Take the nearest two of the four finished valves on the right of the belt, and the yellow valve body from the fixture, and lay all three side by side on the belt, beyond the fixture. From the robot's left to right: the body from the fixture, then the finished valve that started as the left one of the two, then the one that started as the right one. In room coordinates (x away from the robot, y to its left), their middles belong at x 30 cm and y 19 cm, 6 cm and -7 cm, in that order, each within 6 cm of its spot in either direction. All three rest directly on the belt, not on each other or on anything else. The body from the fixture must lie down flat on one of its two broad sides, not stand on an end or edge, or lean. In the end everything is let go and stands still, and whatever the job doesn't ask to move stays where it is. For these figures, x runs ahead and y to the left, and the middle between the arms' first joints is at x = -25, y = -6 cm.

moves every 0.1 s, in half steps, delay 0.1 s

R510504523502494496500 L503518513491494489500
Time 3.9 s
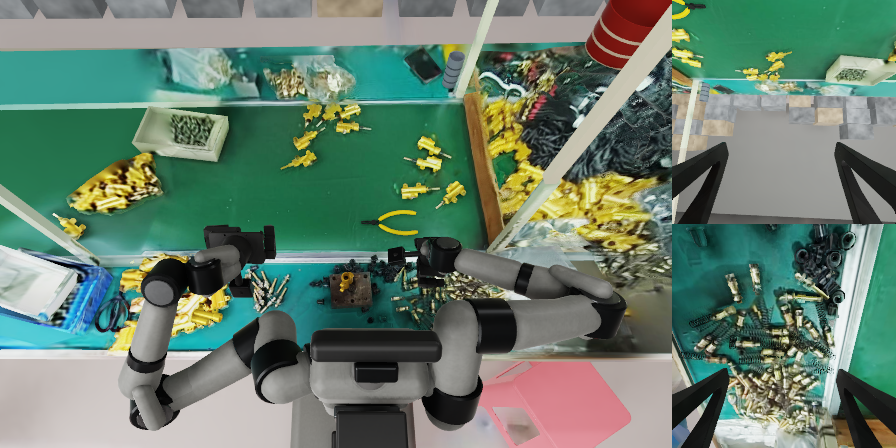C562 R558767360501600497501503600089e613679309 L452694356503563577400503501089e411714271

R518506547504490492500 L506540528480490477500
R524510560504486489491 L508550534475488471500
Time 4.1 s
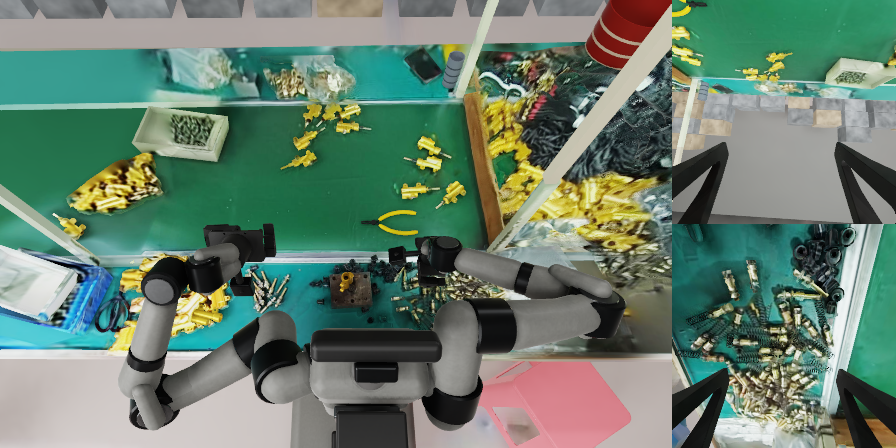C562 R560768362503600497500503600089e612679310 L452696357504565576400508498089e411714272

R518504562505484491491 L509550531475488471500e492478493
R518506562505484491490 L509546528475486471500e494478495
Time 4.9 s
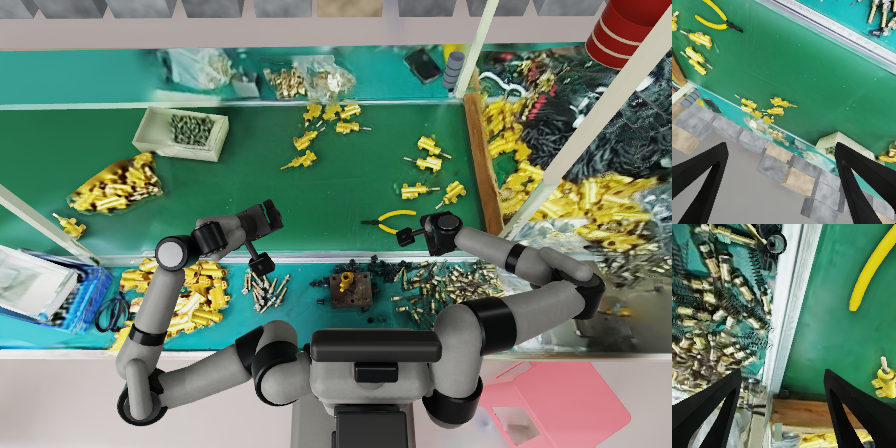C562 R570773385517599504480499598067e608682319 L455713369522582553413541472089e408710273

R520504563505484491495 L518552517474486470500
R518500567505486491493 L520552513474488470500
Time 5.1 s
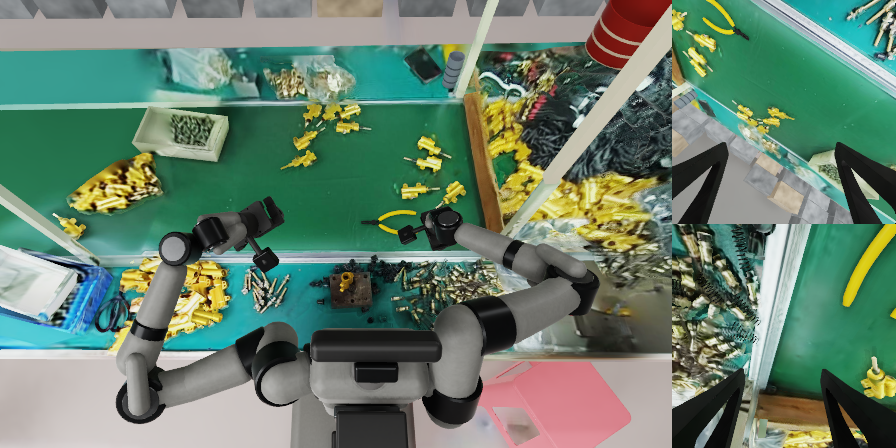C562 R572774390520598506474500597061e606683321 L457718371528584547419547464089e408709274

R517502565505486491495 L521552511474488470500
R516504563505484491493 L522552509474486470500
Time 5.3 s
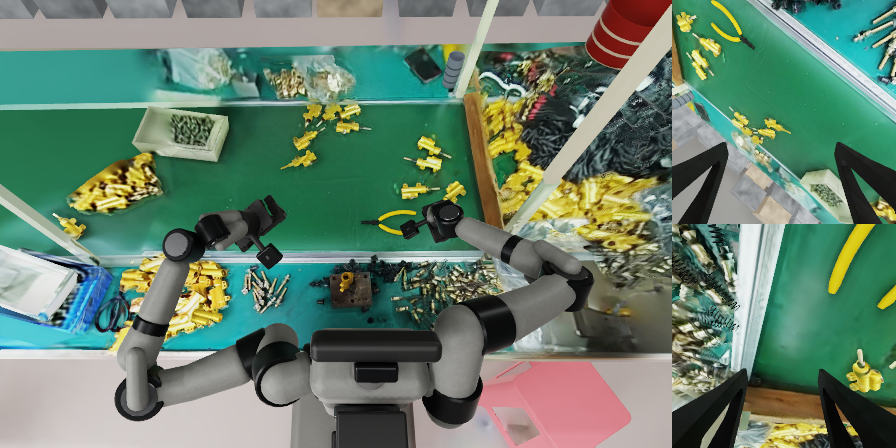C562 R574774396523597508469499595057e605684323 L459723372534584542426552457089e408709275

R515506562505484491500 L524552504475486471500e499514508
R518508562505486491500 L524552502474486470500e499518506
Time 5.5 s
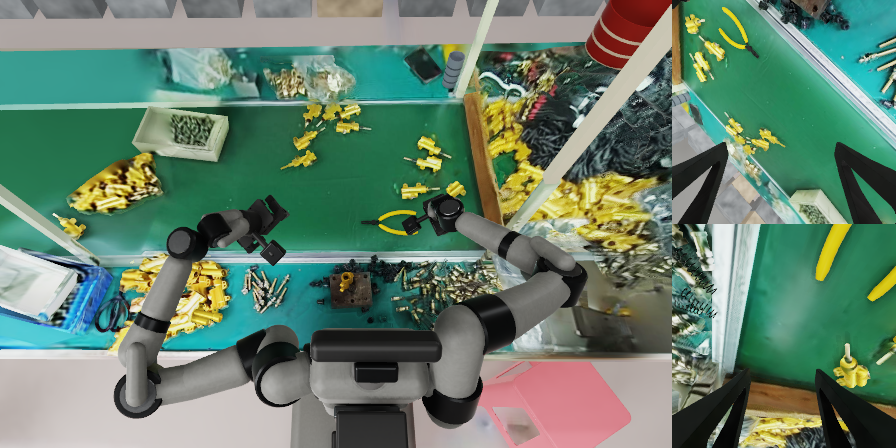C562 R577775402526596511464499593052e603686325 L461729373541584536434554449089e407709276

R516506563505486491500 L525540503478486471500
R516506563505484491500 L524532504480484470500
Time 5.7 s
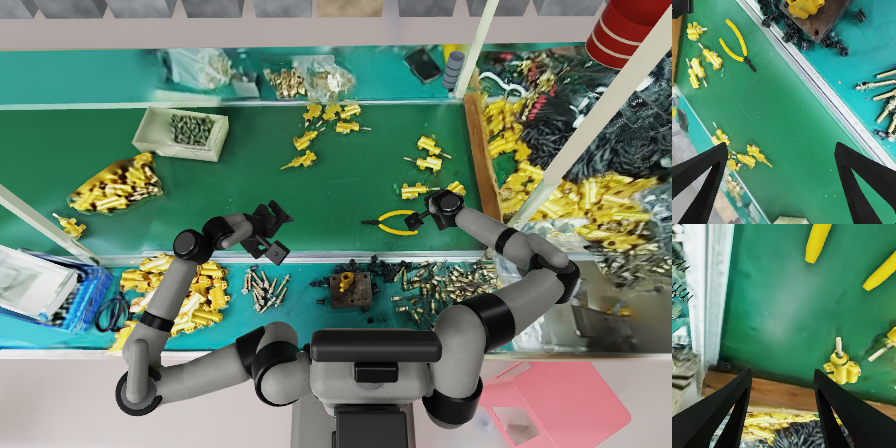C562 R579776407529595513460499592051e601687328 L463734373548582530442555441089e407710277

R515506562505484491500 L528546496477486470500
R513508563507484492500 L528550491475486471500
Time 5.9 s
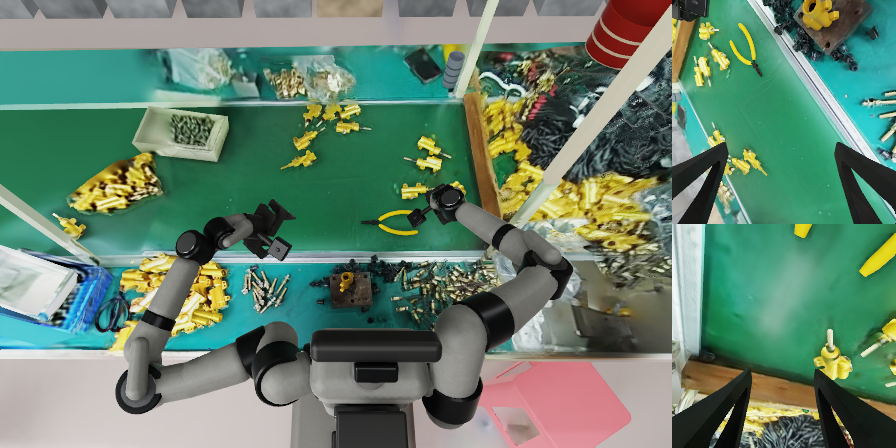C562 R582777413532593516455500589051e599689330 L466737374555579528450557435089e407711277

R510508563505484494500 L527550489472486471500
R503504540505490496500 L517530492483490481500
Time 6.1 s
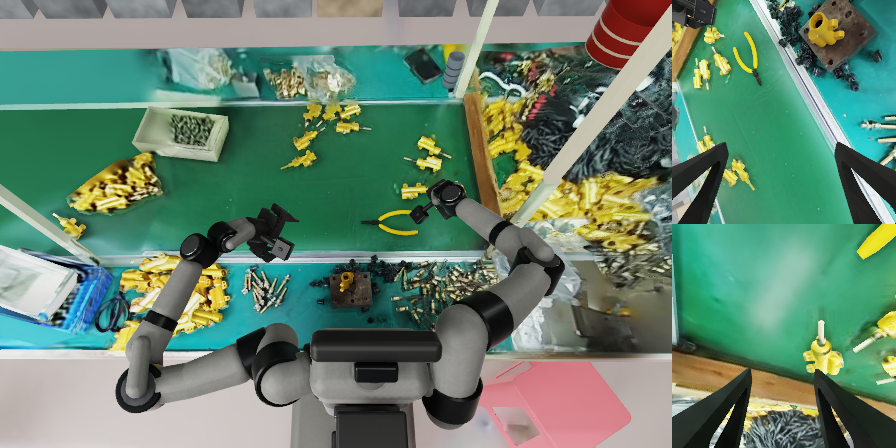C562 R584778418534592519450501587051e597691332 L468741373561575524459556428089e407711277

R502504536505492496500 L514526492486492485500e503518498
R502506539505490496500 L517526492487492483500e504522495
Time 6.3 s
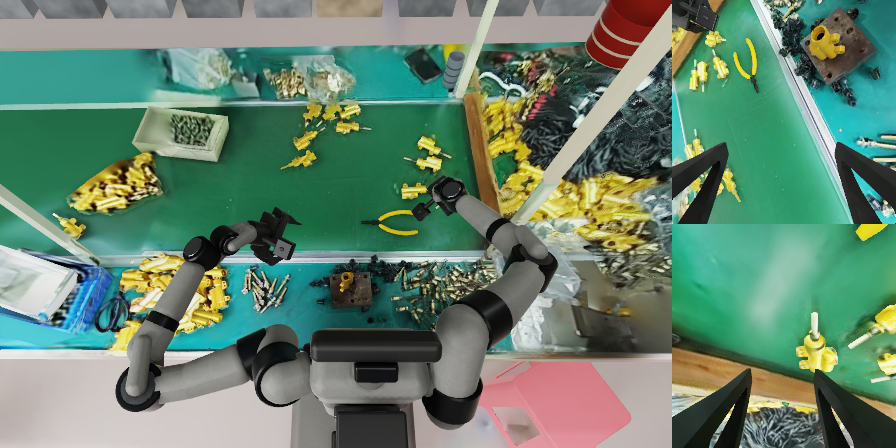C562 R585779422535591520448501585051e595692334 L470745372565573521465554423089e407712277

R506504541505492496500 L517524492487492483500
R499502528504494499500 L508508501494492489500
